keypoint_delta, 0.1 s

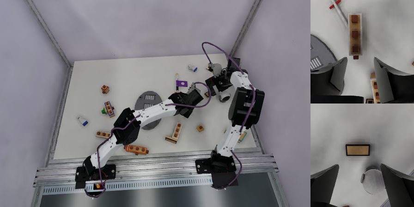R 353 904 622, -26 87 42, 85 0 53, 94. L 136 900 492, 18 79 59, 83 20 -52, 59. Camera 974, -1 86 51, 100 1 0

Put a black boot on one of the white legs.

R500500500500499501500499500 L502501502497500504489493506
